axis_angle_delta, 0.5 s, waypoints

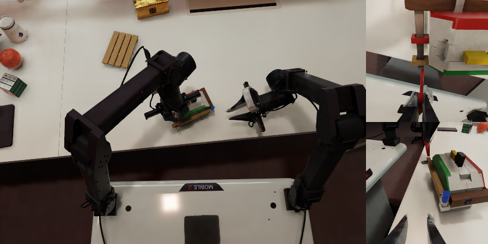R 269 -109 85, -21 92 -32, 97 23 1, 21. L 242 71 126, -21 -11 -97, 38 -93 2, 7. Camera -36 55 902, 33 0 -95, -3 -100 -1

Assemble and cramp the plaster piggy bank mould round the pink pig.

right position: 0.0 0.0 0.0; rotation: -0.57 0.81 0.11 0.1; gripper: 2.2
left position: -0.6 0.0 -1.0; rotation: 0.46 0.89 -0.03 2.1; gripper: 0.0
